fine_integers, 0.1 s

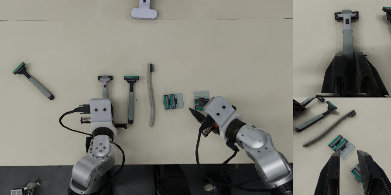R 280 -151 83, 55 64 -54, 75 -66 -2, 22. L 304 81 13, 80 2 -59, 1 -100 -2, 13. Camera 159 -31 852, 19 0 -98, -2 -100 0
27966,-15127,8320,-22373,-9983,-12058,2243,30365,8086,1327,-27849,-2,-14058,1285

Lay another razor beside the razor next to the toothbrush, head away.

27968,-15123,8323,-22379,-9968,-12053,2284,29969,7717,1133,-27966,154,-14015,0
